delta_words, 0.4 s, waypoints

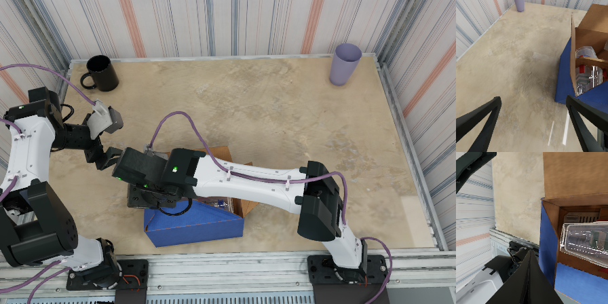R -206 754 305, -48 86 16, 87 47 10, 0. L -268 730 450, 70 65 30, 39 0 -92, 91. Camera 936, -1 87 50, 100 1 0

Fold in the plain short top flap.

R right 33 down 1 away 5 tipaway 1 ccw 1 tipleft 4 L right 0 tipaway 0 open 1
